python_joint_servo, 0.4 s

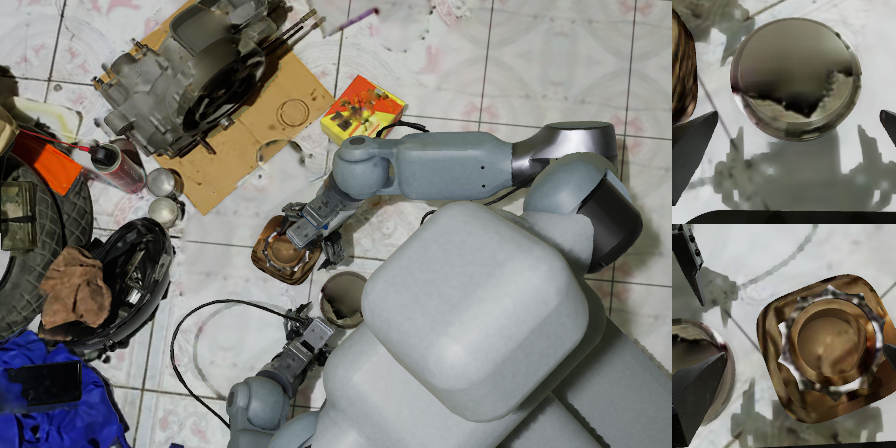R joints -57 62 -17 93 -20 -26 -52, 279 19 98, 0 52 -85, 100 0 0, 100. L joints 86 -50 4 -95 13 1 34, 145 64 59, 10 -66 -74, -99 -14 0, 100. Camera 78 116 1739, 12 -11 -99, -69 -72 0
right.servo_j([-0.988, 1.085, -0.304, 1.619, -0.345, -0.459, -0.906])
right.gripper.move(0.100)
left.servo_j([1.501, -0.876, 0.068, -1.652, 0.235, 0.017, 0.599])
left.gripper.move(0.100)

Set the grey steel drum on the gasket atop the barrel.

right.servo_j([-1.138, 0.959, -0.255, 1.700, -0.297, -0.286, -0.862])
right.gripper.move(0.101)
left.gripper.move(0.101)
